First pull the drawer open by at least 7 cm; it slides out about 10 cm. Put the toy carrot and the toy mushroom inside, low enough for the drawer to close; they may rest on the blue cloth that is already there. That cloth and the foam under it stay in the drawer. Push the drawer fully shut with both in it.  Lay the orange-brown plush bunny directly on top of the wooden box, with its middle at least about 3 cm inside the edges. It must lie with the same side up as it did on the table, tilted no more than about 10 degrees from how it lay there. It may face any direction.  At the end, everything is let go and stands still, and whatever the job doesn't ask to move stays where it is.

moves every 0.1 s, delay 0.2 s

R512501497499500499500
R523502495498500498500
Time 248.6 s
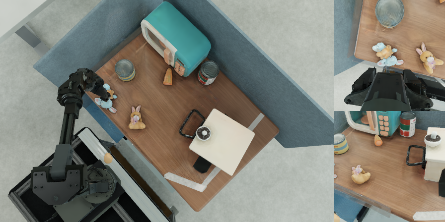C580 R446708299505600502414503551052

R541505490496501495500
R552506486495501494500
R558507484495502494493
R559506485495502494493
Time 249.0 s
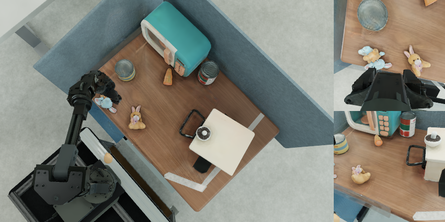C580 R459710295511599496415511551052

R559507485495503495493
R560509484495503495500
R560509485495502494495
R559507487495502494500
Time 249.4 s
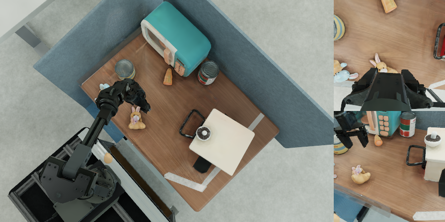C580 R486713286520597487418524552043

R554507489496502494495
R550507490497501495500
R539513492497500497500
R529518494498501497500
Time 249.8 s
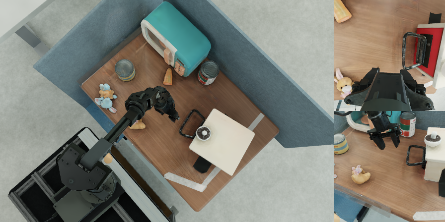C580 R504715282526595481420532551038

R518523496
R511525498
R506520500
R504514500
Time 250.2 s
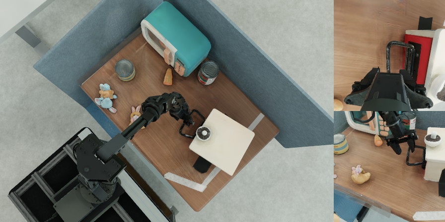C580 R513724280529593479421535551038

R503507500500499500462
R502504500500500501462
R501502501500500500477
R501502500501501500492
